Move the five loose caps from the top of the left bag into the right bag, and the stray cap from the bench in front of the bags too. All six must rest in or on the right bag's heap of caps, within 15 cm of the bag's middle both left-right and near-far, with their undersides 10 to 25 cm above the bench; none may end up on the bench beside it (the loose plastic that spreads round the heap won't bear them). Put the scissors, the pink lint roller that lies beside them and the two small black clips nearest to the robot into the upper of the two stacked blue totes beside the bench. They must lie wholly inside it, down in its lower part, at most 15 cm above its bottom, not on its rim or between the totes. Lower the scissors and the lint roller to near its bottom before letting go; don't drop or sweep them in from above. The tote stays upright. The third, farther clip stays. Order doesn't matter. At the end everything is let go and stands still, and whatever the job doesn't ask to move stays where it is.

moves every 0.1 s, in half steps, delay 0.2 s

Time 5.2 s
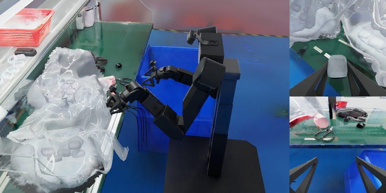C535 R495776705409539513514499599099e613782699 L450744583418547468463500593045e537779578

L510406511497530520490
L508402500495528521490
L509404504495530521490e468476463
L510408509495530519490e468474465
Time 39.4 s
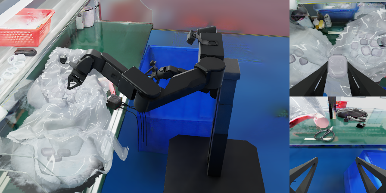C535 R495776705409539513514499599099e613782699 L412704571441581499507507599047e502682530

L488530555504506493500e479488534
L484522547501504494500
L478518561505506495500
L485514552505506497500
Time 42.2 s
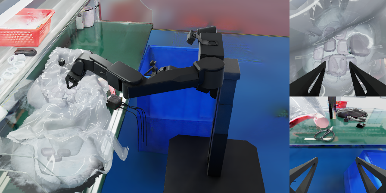C535 R495776705409539513514499599099e613782699 L402730617455588515526497596061e486688561

L513420398501498511500
L514432394502498509500
L517430409501500511500
L517420416501500513500
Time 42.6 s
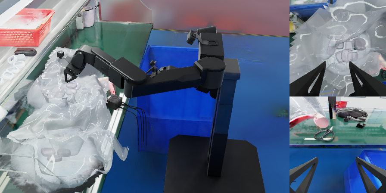C535 R495776705409539513514499599099e613782699 L404714604450585514526499597061e490681551

L518418412501502513500
L517424407501500511500
L516428403501498511507
L518426405501498511507
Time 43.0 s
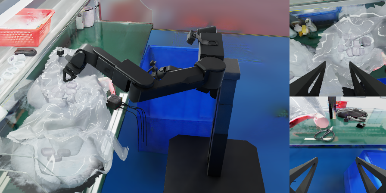C535 R495776705409539513514499599099e613782699 L407701585445582515527501596061e498677537

L516438428502498509500
L511452449502498507500
L506474477
L503484488
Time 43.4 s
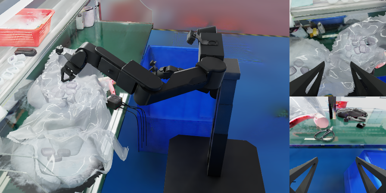C535 R495776705409539513514499599099e613782699 L409692572441580514526502596067e504675529

L504486493
L504486493
L502488492
L502494492
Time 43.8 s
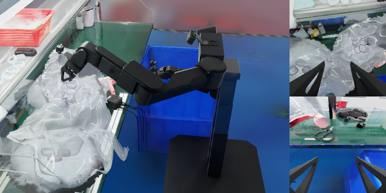C535 R495776705409539513514499599099e613782699 L410690571441579515527502596067e505674528

L501498496
hold
hold
hold
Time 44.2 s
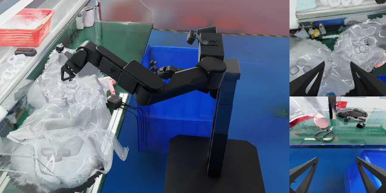C535 R495776705409539513514499599099e613782699 L410690570440579515527502596067e506675527

L496528468498490500500e505512489
L487602387494464499500e520540464
L497688285484436498500e543570437
L510670331486456490500e533558451
L541672321478456488500e541554451
L548632318470452503500e544544457
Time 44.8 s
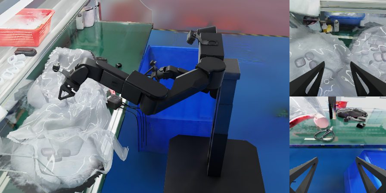C535 R495776705409539513514499599099e613782699 L409708545438578495499505600067e510681521

L560632346472462495500e540540463
L548592407482480489500e526524478
L508518485492498498500
L488496522498506501500
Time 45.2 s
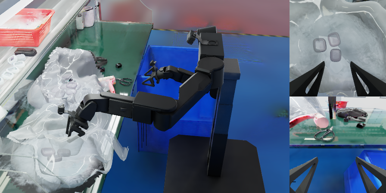C535 R495776705409539513514499599099e613782699 L418732512445576466470520593067e519689512

L491500520
L492500515
L492500515
L495502513
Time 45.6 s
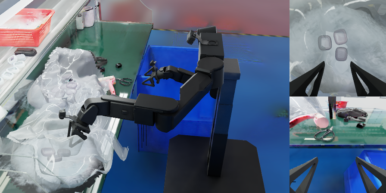C535 R495776705409539513514499599099e613782699 L419733510446576465469521593067e520690511

L496502507
L500502502
hold
hold
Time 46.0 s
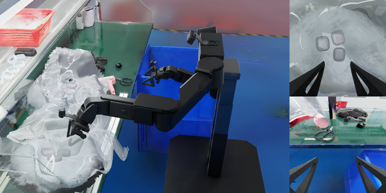C535 R495776705409539513514499599099e613782699 L418733511445576465471522593067e519690512

L496514501498504510500
L492526500497506520500
L502546499498508518500
L508550492498506516500
L496548474500500508500
L481556468
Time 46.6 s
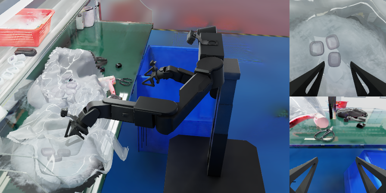C535 R495776705409539513514499599099e613782699 L414736514432565467474521594067e519693512

L476548463502494499500
L483540471503494497500
L495522480503496497495
L501510482502494499495
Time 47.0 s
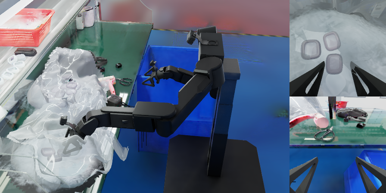C535 R495776705409539513514499599099e613782699 L410745511430563467475521595067e518697513

L503508486502496499495
L502508492502496499495
L504508491502496499495
L503508495502498499495
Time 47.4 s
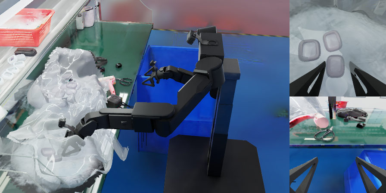C535 R495776705409539513514499599099e613782699 L410746509430564467474521594060e517697513

L504506493502498500495
L502504492500498500495
L501502494500498500495
L501500494500498500495
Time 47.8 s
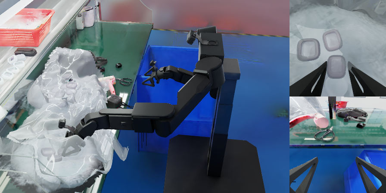C535 R495776705409539513514499599099e613782699 L410746509431564467474520594053e517698513

L500500498500500500495
L500500498500500500495
L500500498500500500495
L502500499500500500495
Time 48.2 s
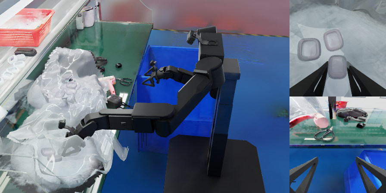C535 R495776705409539513514499599099e613782699 L410746509431564466473520594047e517698513

L502500499500500500507
hold
L505456514
L509410523
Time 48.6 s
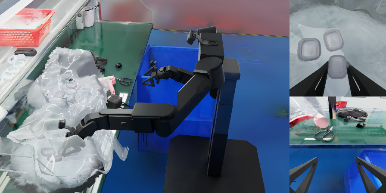C535 R495776705409539513514499599099e613782699 L410746509431564466473520594046e517697513

L504402524
L500422515499504506500
L505472503
L502488499
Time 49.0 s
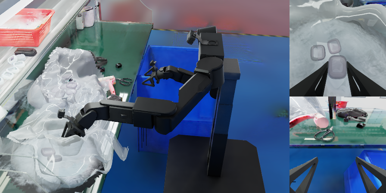C535 R495776705409539513514499599099e613782699 L411734512431565468473519594046e518693512

L502492499
L503492497
L502492499
L502492499
L502494499
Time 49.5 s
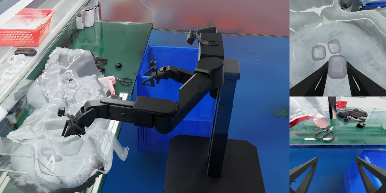C535 R495776705409539513514499599099e613782699 L411733512431565468473519594046e519692512

L500496498
hold
hold
hold
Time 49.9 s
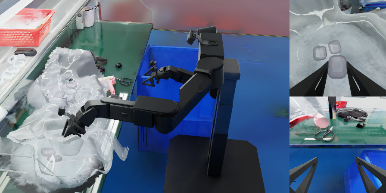C535 R495776705409539513514499599099e613782699 L412732512431564467474520594046e519691512

L497468536503508497500
L492438572508518494500
L482410603511526499500
L482412605511526497500
L479420616509526496500
L478416618513524499500
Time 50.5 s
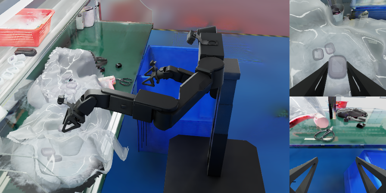C535 R495776705409539513514499599099e613782699 L412721522432569476484518597046e519687513

L482422621512522501500
L482426619510520501500
L483454615509518498500
L484476603507516498500
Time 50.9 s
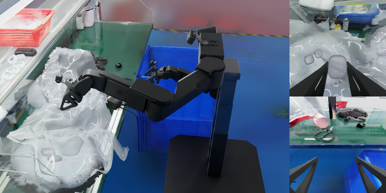C535 R495776705409539513514499599099e613782699 L409707541432572489498512599046e513682518

L488496590506512493500
L491496560505508495500
L490500565505508495500
L490508565506508493500
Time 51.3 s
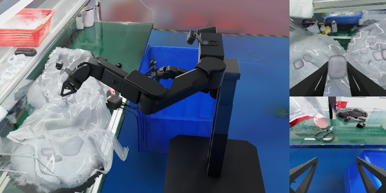C535 R495776705409539513514499599099e613782699 L407703559433575498508510599046e507680524

L488516581506510493500
L491514568506508493500
L492518564504508491500
L488522563504506491500
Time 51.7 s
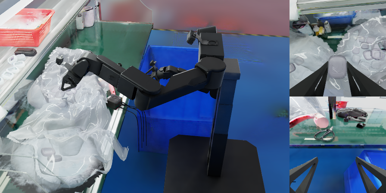C535 R495776705409539513514499599099e613782699 L406704573436577504515508599046e502679531

L488528580507508489500
L493526568504508491500
L493526562504508491500
L490526564504506491500
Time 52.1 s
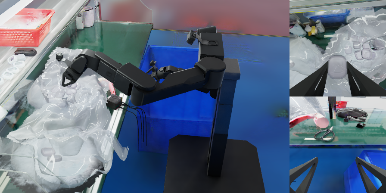C535 R495776705409539513514499599099e613782699 L405706583439579507519506598046e498679536

L489532576505506489500
L494528571504508491500
L493526566504508491500e478496546
L490528564505508489500e479496550
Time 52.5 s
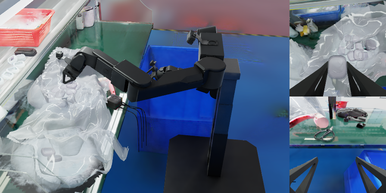C535 R495776705409539513514499599099e613782699 L403710597444582511525504597046e493679545

L486530564501506490500
L493514562504506493500
L495532559504506493500
L493550552504504493500
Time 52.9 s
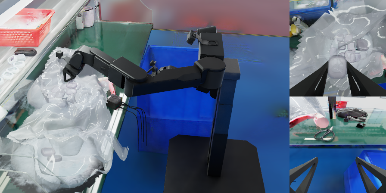C535 R495776705409539513514499599099e613782699 L402713606449585515529501596046e490679552

L490564555504502491500
L498554547502504490500
L500544533501502494500
L498540516
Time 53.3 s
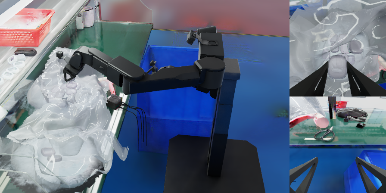C535 R495776705409539513514499599099e613782699 L401720615452586517532499595046e487682559

L498532510502498499516
L501528502501498496516
L501516504501500496511
L500510506
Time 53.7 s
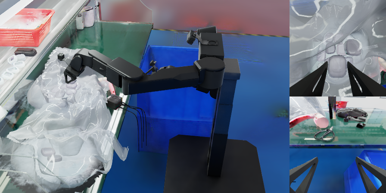C535 R495776705409539513514499599099e613782699 L401724617452586518532498595060e486684561

L499510504
L499510504
L501510504
L509466498
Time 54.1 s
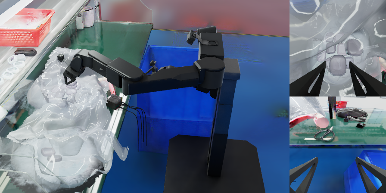C535 R495776705409539513514499599099e613782699 L400725617452586518532498595061e486684561

L515422489500500500500
L509398455501500511500
L506392427502502517500
L507422390500498515500
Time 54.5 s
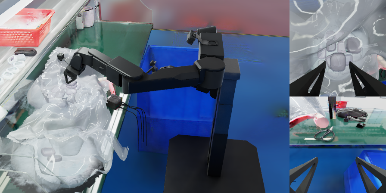C535 R495776705409539513514499599099e613782699 L402720616454587517532498595061e487682560

L509432391500498515500
L512428404500502515507
L512416412500502516507e546464433
L507428432500500515500e537468452
